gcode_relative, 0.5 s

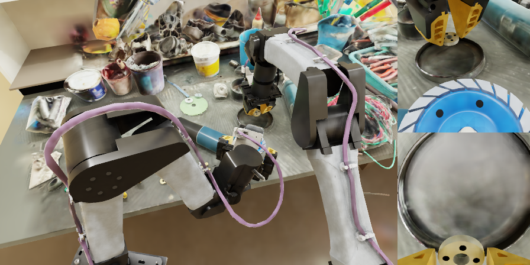R 480 -63 65, 8 3 -100, 32 -95 0, 27. L 322 -42 85, 93 -24 -28, -26 -97 -2, 92. Camera -74 -5 588, 64 16 -75, 16 -98 -7

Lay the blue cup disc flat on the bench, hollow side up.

T1 G91 G1 X0.2 Y-0.4 Z-0.1 A0.0 B0.0 C0.0 S0.0
T2 G91 G1 X-0.5 Y0.5 Z-0.3 A0.0 B0.0 C0.0 S92.7
